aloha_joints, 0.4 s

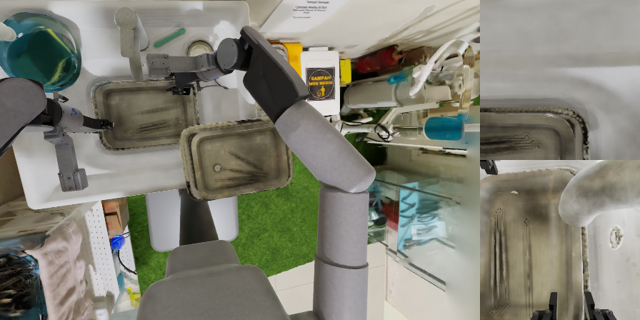R joints 79 8 -121 -42 65 6 54, 498 48 -12, -11 58 -81, 99 5 -10, 28. L joints -95 46 127 -83 17 -51 -44, 379 240 -6, -18 -13 -98, -6 99 -12, 29. Camera 397 20 738, -17 -21 -96, -4 -97 22
[-1.652, 0.801, 2.218, -1.442, 0.298, -0.896, -0.769, 0.41, 1.386, 0.148, -2.104, -0.737, 1.137, 0.099, 0.940, 0.40]

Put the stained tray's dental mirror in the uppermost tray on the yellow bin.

[-1.696, 0.819, 2.225, -1.474, 0.262, -0.906, -0.804, 0.42, 1.403, 0.197, -2.046, -0.806, 1.088, 0.141, 0.940, 0.42]
